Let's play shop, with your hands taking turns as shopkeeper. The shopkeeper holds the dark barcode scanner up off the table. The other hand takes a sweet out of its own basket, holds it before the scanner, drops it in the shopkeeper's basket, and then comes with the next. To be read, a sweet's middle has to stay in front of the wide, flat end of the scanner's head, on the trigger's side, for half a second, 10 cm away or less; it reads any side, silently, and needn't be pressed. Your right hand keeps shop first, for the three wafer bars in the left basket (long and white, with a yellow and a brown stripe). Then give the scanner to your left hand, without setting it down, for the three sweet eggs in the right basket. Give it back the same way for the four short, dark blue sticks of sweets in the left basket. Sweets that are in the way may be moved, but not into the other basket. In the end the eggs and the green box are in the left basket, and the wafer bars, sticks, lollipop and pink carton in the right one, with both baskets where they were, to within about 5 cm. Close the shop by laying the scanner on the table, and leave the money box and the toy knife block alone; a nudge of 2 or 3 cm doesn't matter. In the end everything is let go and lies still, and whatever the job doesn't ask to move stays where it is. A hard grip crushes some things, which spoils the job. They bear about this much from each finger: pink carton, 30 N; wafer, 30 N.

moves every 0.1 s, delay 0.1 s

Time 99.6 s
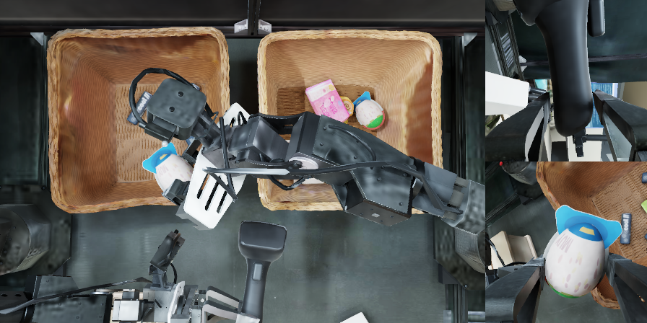C587 R474630253432572489536546581046 L505641202600502500502400500037

R478527503496505502490
R479529503496506502490
R480533503496506501490
R481533502496505501490
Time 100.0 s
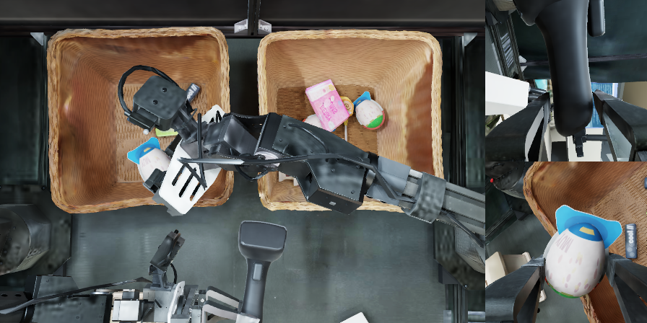C587 R465641255430570490541551576046 L505641202600502500502400500037

R482535502496505500490
R482535501495505500490
R481532501496506501490
R480528502496506502490
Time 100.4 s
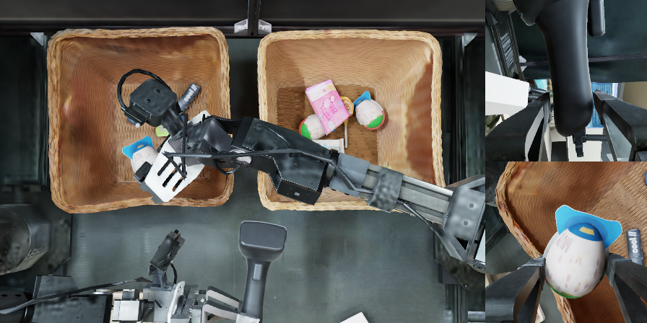C587 R459655257430570491547555569046 L505641202600502500502400500037

R479527502496505502490
R479527502496505502490
R480527502497505502490
R480527502497505503490
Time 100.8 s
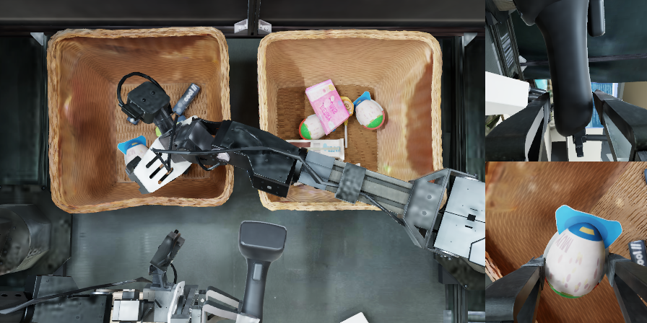C587 R452669259429570493552559561046 L505641202600502500502400500037

R481525501497504503490
R483524501498504502490
R484523502498504502490
R489515500
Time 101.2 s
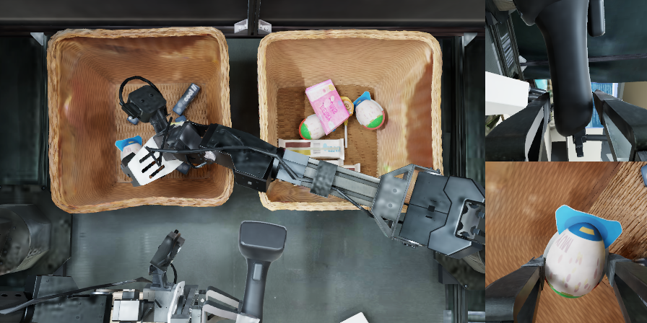C587 R446682261428569494556563554046 L505641202600502500502400500037

R493507498
R496496497501499502517
R497489497501499502517
R500473496502498501514
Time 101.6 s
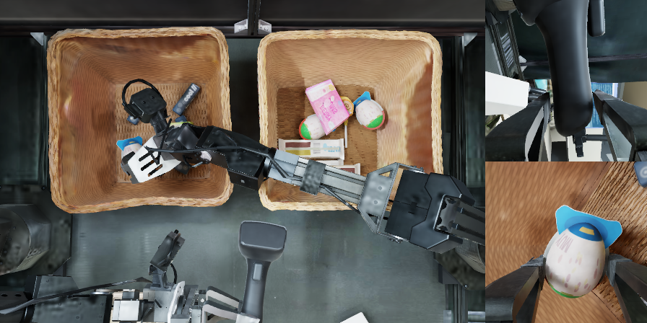C587 R444688261428569495557564552053 L505641202600502500502400500037

R503462494503498500500
R510444491504497499500
R516425489506496498500
R523417485507495496500
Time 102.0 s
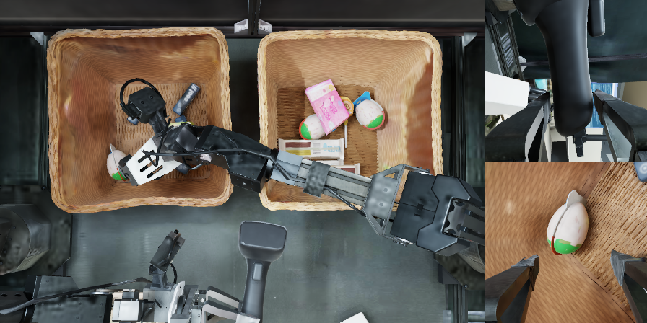C587 R447678260431572495559560554061 L505641202600502500502400500037

R529419483508495495500
R533424482508495494500
R536425482508495493500
R543436487508495492500
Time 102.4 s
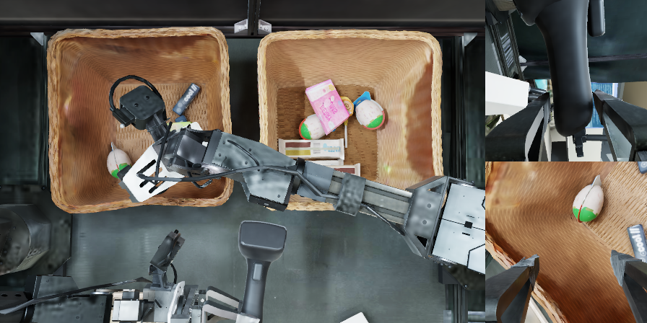C587 R456660256437578497561552560061 L505641202600502500502400500037

R547444491508495493500
R534459496505497497500
R519476497503498499500
R509487499
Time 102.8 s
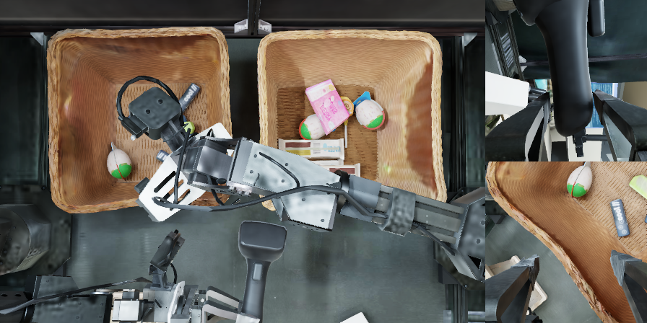C587 R467646253443582498562544565061 L505641202600502500502400500037

R506489500
R506488500
R506488500
R504489500
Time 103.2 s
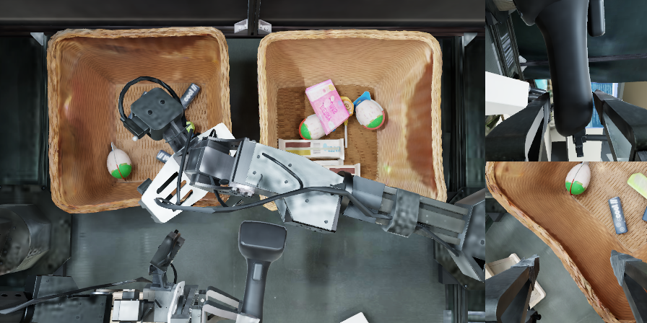C587 R468645253444583499562543566061 L505641202600502500502400500037

R502494500
R501497500
hold
hold
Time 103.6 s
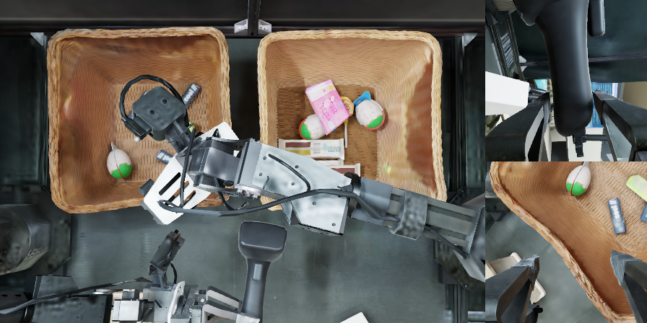C587 R469643253443582499561543566061 L505641202600502500502400500037

hold
R515499502502499498500
R530498504503498496500
R539495506504498495500
R542497509503499494500
R543501511503499494500
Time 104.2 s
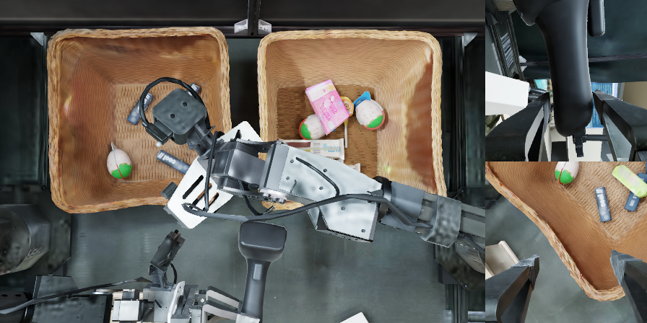C587 R479641253447585501561538570061 L505641202600502500502400500037

R543504511503499493500
R530504508502500495500
R530505507502500495500
R535506508502499494500
